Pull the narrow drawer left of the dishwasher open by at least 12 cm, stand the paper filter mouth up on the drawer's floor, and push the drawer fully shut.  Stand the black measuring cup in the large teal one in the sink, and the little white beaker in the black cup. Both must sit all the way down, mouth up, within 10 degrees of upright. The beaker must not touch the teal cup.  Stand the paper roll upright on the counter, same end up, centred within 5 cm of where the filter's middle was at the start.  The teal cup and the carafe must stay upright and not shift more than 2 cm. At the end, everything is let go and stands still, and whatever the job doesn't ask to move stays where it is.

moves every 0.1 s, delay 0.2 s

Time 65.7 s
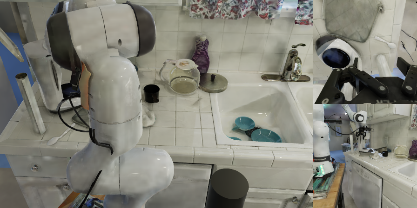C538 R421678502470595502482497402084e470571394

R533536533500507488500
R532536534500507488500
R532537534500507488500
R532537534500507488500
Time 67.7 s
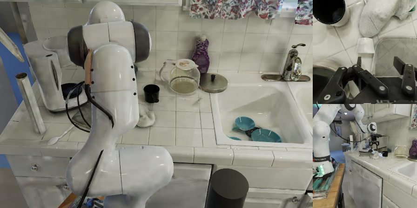C538 R456711537513599494455501411072e467597433

R501511520501502493500
R501511520501502493500
R501511516501501494500
R501510514501501494500
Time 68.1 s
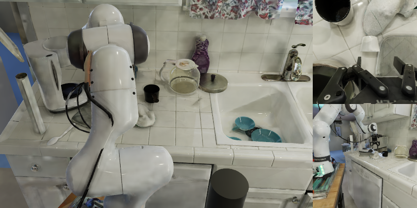C538 R456712541516599494453502412072e466601436

R502510511501500495500
R502509509501500495500
R502509508501500495500
R501508508501500495500
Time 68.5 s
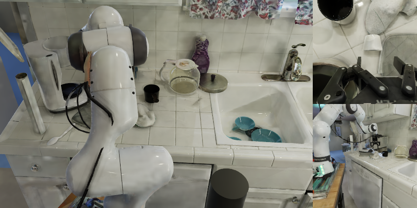C538 R456713542517598493453502412072e465603437

R500508507501500496500
R499506505
R500503503
hold
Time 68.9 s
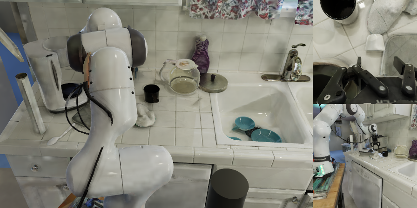C538 R456714544520598494453504412072e464605438

R502498500
R501498499
R500499498
R500499498
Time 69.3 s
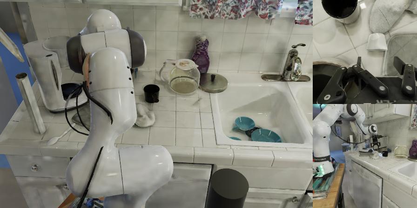C538 R456715545521598494453505412072e463606439

R500499498
R500499498
R500499498
R500499498
R500499498
R500499498
R500499498
R500499498
R500499498
R499499498
R499499498
R501508497498501496500
R503517495496502492500
R503517497496502493500
R502520502498501493500
R504521506499501494500
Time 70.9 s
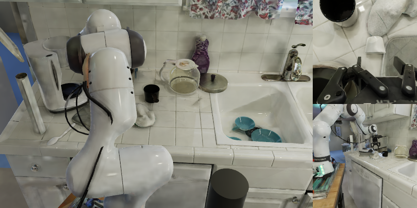C538 R457716542523597491452503412072e463606439

R504517508500501494500
R505516508501501495500
R504515509501501496500
R504514508502501497500
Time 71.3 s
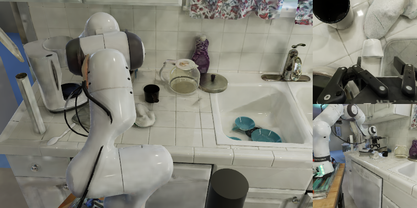C538 R458720540526596488452502412072e462608440

R503512509502500497500
R503513509502500497500
R502514509502500498500
R503515509503500498500
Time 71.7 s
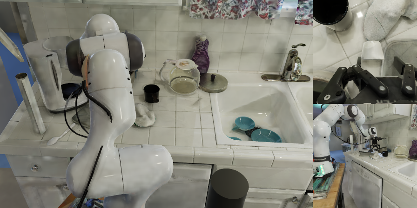C538 R459722540527595487451502413072e462609441

R503516509503500498500
R502514509503500498500
R502511509503500498500
R501509510504500498500
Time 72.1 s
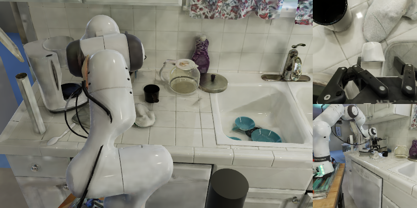C538 R460724539528595486451502413072e462610441

R501508510504500498500
R501508510504500498500
R501508509503500498500
R500508508
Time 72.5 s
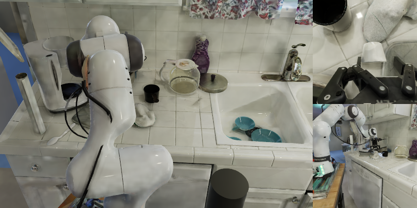C538 R460725539528595487451502413072e462611441

R499506506
R499503505
R499500504
R500498504
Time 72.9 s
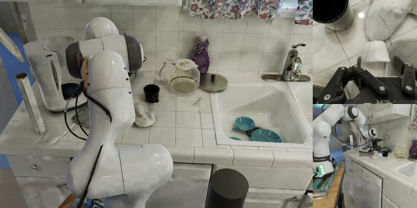C538 R460727540529595488451504413072e461612442

R500498503
hold
hold
hold
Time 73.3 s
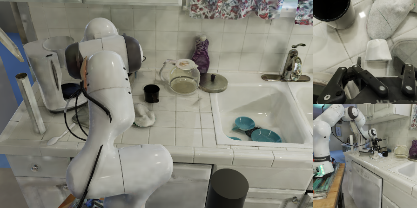C538 R460727542530595490451506413072e461612442

R501500498
R501499498
R501499498
R501499498
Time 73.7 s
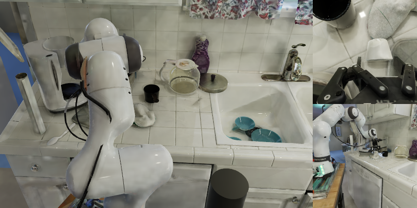C538 R460727542530595490451506413072e461613442

R500499498
hold
hold
hold
R500500499500500501460
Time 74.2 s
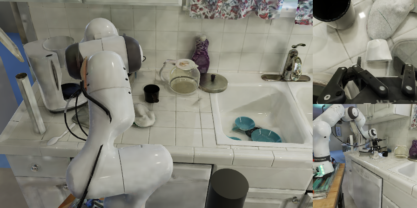C538 R460727542530595489451505413072e461613442

R500500499500500501460
R500500499500500501460
R499500499500500501460
R498500499500499501460
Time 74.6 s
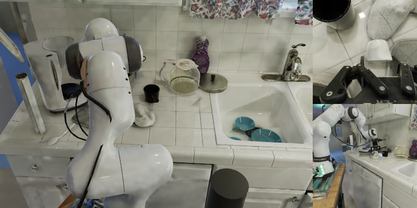C538 R460727542530595489451505413058e461613442

R498500499500499501460
R499500499500499501460
hold
hold
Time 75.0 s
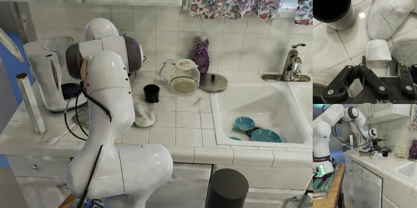C538 R460727542530595489451505413054e461613442

hold
hold
R499486499
R499472499
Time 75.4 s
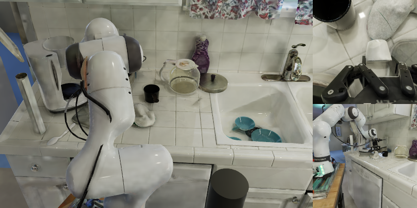C538 R460727542530595489451505413054e461612442

R502459497502500504490
R507451493503500508490
R513455487505500514490
R518462483507500520490
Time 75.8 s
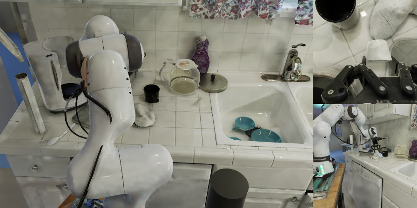C538 R460723543529595491452506412054e461611441

R521472480509500523490
R522479478509499524490
R521483477510499524490
R519484479511499524490
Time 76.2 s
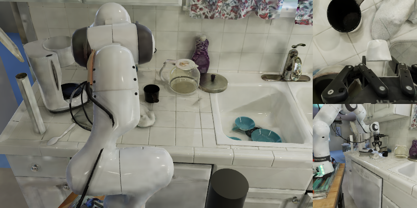C538 R465710543510600499452503412054e470598434

R518485482512500523490
R519486485512501523490
R519487490513503522490
R519489494513504522490
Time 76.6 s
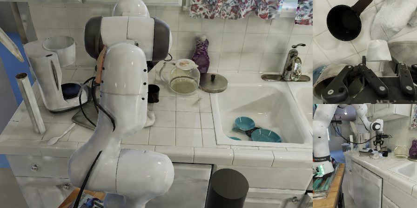C538 R470707540487599508452501412054e480590427

R520491499514505521490
R520493502514506520490
R520495507514507520490
R520496510514508519490
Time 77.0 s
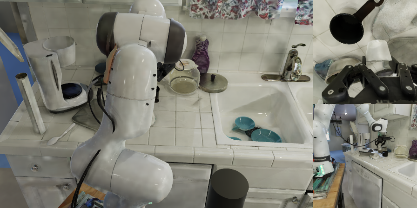C538 R477703538462590524448501414054e489587421

R520499515514509519490
R520502519515509519490
R514505516511507514490
R513506517510507513490
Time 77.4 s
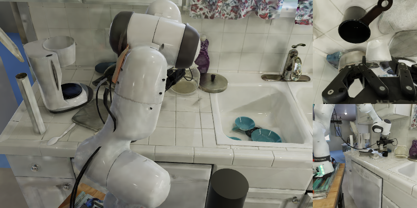C538 R483701540448576539442502419054e497587419

R511504519509507512490
R510501521509507512490
R509501519507505509490
R509501518506504508490
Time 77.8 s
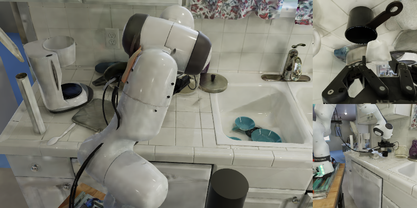C538 R487702542442564550436502423054e504590419

R508500517506504508490
R508499518507504509490
R509499517507504510490
R510499517507504510490
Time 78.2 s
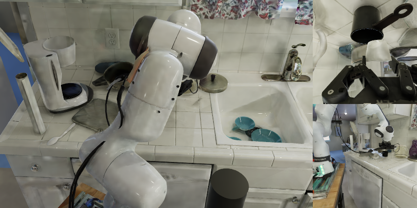C538 R489703545440558555433502426054e508593419

R509499516506503509490
R506499514505502507490
R503499512504501505490
R501498511503501504490
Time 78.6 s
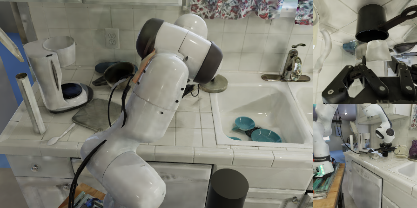C538 R491703546439551560430501428054e512595419

R501498510502501503490
R501498509502501503490
R502499507
R501501505
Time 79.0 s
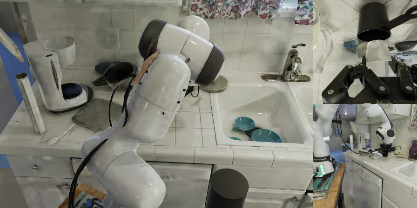C538 R491702548438549561430500429054e513596420

R501502502
hold
hold
hold
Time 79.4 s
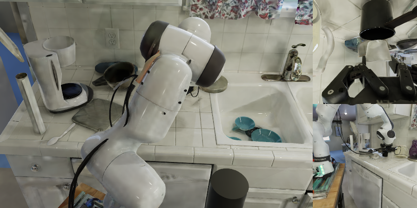C538 R492702549437546563429500429054e514598420

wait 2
R501509500
R501516501
R500518501
R499520502
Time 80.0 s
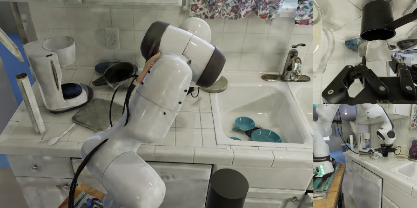C538 R492703549437546563429500429054e514598421

R499519503
R499518503
R500513503
R500512503
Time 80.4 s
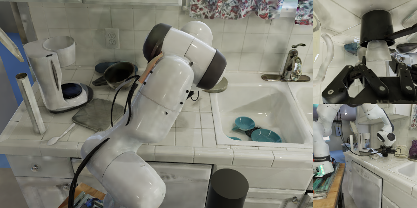C538 R492708549437546562430500429054e515601422

R500511503
R500511502
R499512502
R500512502
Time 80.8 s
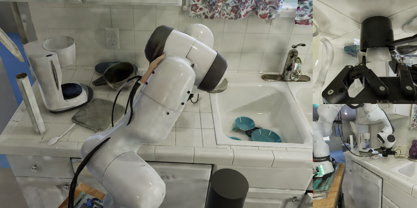C538 R492711549436546562430499429054e516602423

R500510502
R500508503
R500505503
R500504503
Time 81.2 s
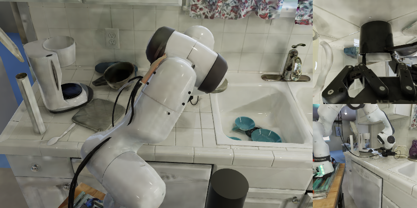C538 R492713548436546562430499429054e517604424

R500504503
R500504502
R500504502
R501503502
R501502501
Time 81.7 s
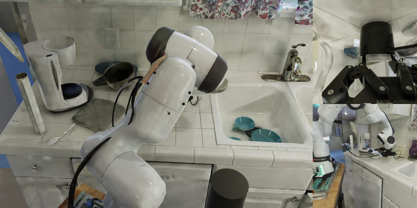C538 R492713549436546562430500429054e517604424

hold
hold
hold
hold
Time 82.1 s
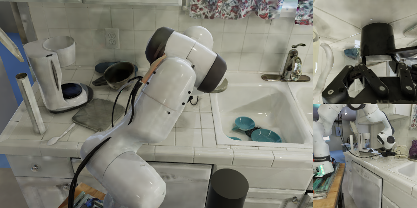C538 R492714549437547562430500429054e517604424

hold
R500500500500500500514
R500500500500500500506
R500500500500500500506
hold
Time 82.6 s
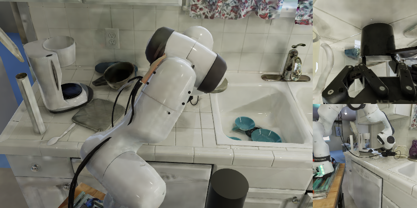C538 R492714549437547562429500429057e517604424

hold
hold
hold
hold
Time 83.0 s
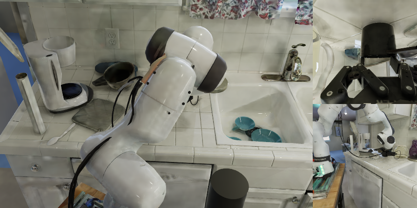C538 R492714549438547563429500429060e516604424

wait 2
R500488499497500499500
R501475499495501498500
R504473500489504494500
R505474499482507491500
R506481497477509488493
R505486495475510487493
R506491494475510487491
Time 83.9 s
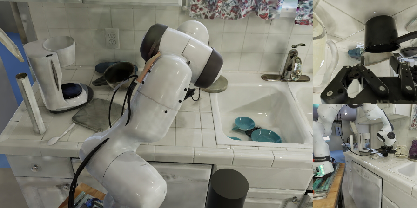C538 R494710551442555561426497433059e512600424

R508494493475511487500
R510496493475512488493
R511498495476512488500
R511498496476512488493
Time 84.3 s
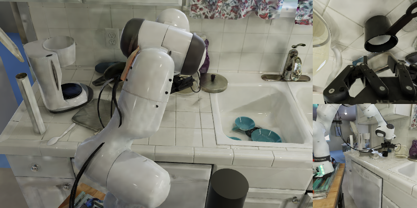C538 R495708551455575549420492440049e500595426

R510500496476512489500
R511500495475512489494
R512501495474512489500
R513503496474513489494
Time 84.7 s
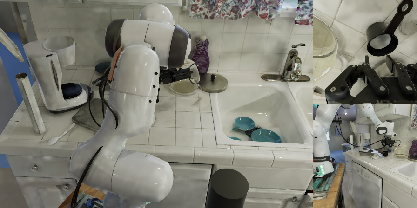C538 R497708551470589536413491451042e491594428

R514506498474513488500
R515509500474513487494
R517510501474513487500
R515510502481510490500
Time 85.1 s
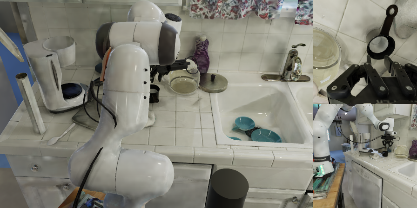C538 R498706550481596519409489461035e485596431

R514509503488507493500
R513509501492505495500
R513507497494504496500
R512504495495504497500
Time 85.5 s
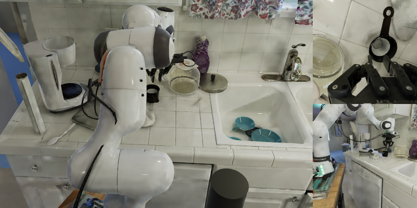C538 R499707551490599502405491470031e482604438

R510503494495504497500
R507502495496503498500
R504502497498502499500
R502502498
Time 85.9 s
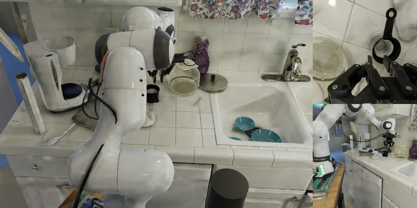C538 R502708551492600499404492473031e483606439

R501501499
hold
hold
hold
